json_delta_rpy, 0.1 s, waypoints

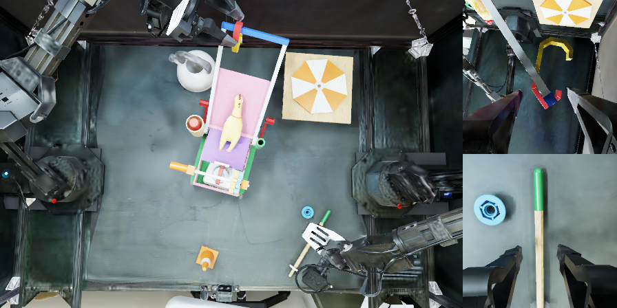R -154 -260 43, -4 2 -100, -56 -83 1, 36. L 289 -7 346, -29 -77 -57, 96 -21 -20, 51. Camera 11 3 855, 8 -1 -100, 1 -100 2

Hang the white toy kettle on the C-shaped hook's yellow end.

{"right": {"position": {"x": 0.0, "y": -0.1, "z": -0.2}, "rotation": {"roll": -0.5, "pitch": -0.1, "yaw": -0.1}, "grip": 0.59}, "left": {"position": {"x": 0.3, "y": 1.8, "z": 1.2}, "rotation": {"roll": -0.2, "pitch": -0.5, "yaw": 0.4}}}
